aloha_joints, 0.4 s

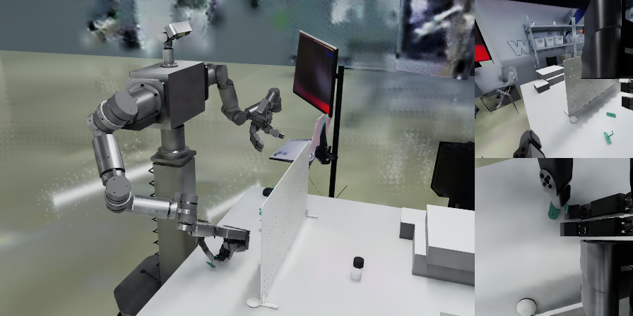R joints 127 -59 -143 -68 -68 -42 93, 296 -257 39, -12 -33 -94, -88 -41 25, 13, tips -109 -57 137, -102 -70 134, -77 -84 132, -51 -80 43, -35 -101 42. L joints -92 -60 -142 82 -97 -146 -18, 338 444 340, 92 0 -39, 14 -94 32, 168, tips -105 4 160, -204 187 112, -182 212 112, -47 83 41, -29 104 40. Camera 898 -1679 1015, -32 88 -34, 94 34 0
[-1.606, -1.039, -2.486, 1.426, -1.697, -2.541, -0.309, 1.00, -0.105, 0.004, 0.160, -0.204, 0.187, 0.112, -0.182, 0.212, 0.112, -0.047, 0.083, 0.041, -0.029, 0.104, 0.040, 2.218, -1.038, -2.499, -1.186, -1.186, -0.739, 1.626, 0.08, -0.109, -0.057, 0.137, -0.102, -0.070, 0.134, -0.077, -0.084, 0.132, -0.051, -0.080, 0.043, -0.035, -0.101, 0.042]

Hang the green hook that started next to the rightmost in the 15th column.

[-1.606, -1.039, -2.486, 1.426, -1.697, -2.541, -0.309, 1.00, -0.105, 0.004, 0.160, -0.204, 0.187, 0.112, -0.182, 0.211, 0.113, -0.047, 0.084, 0.041, -0.029, 0.104, 0.039, 2.216, -1.023, -2.499, -1.228, -1.208, -0.733, 1.665, 0.07, -0.109, -0.057, 0.137, -0.102, -0.070, 0.134, -0.077, -0.084, 0.132, -0.051, -0.080, 0.042, -0.035, -0.101, 0.041]
